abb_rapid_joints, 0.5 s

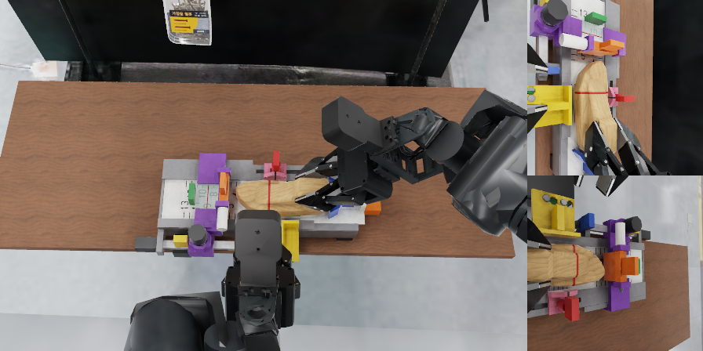R joints -56 -41 78 -83 -32 16 51, 475 -73 189, -4 70 -71, 100 3 -2, 30. L joints -4 12 -46 -120 59 42 79, 372 -14 201, 72 1 -69, 3 -100 2, 31. Camera 144 -27 936, 42 2 -91, 5 -100 0
T_ROB_R: MoveAbsJ [-55.8,-40.7,77.6,-83.0,-32.1,16.4,50.8], vmax, fine, tool0;
T_ROB_R: g_MoveTo 29.9;
T_ROB_L: MoveAbsJ [-3.7,12.2,-46.2,-119.9,58.7,41.5,78.9], vmax, fine, tool0;
T_ROB_L: g_MoveTo 31.3;

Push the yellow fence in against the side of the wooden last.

T_ROB_R: g_MoveTo 0.0;
T_ROB_L: MoveAbsJ [-6.6,7.8,-45.4,-115.4,60.2,43.1,80.5], vmax, fine, tool0;
T_ROB_L: g_MoveTo 30.6;
